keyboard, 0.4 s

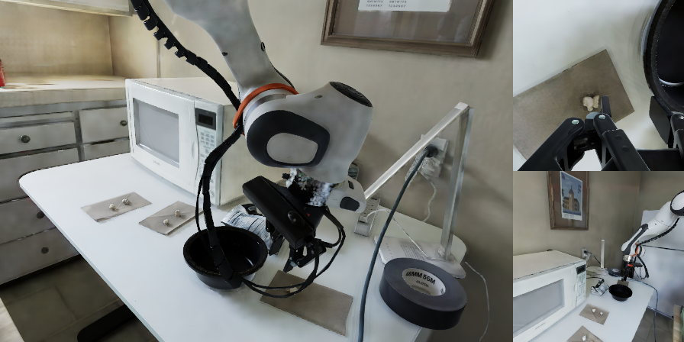R 79 386 519, -16 97 19, -60 -25 76, 42. Camera 471, 3 37 93, 100 -8 0

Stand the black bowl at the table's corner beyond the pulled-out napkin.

> a11 r3 i2 q4 j2 x1
